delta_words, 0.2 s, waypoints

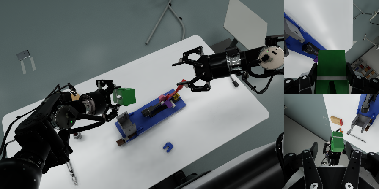R 117 539 344, -84 52 11, 26 58 -77, 63. L -84 626 306, 49 68 54, -12 -56 82, 61. Camera 847, 0 89 45, 100 0 0

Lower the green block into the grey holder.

R up 2 tipaway 0 open 1 L right 34 up 9 away 12 tipaway 2 cw 1 tipright 6 close 41
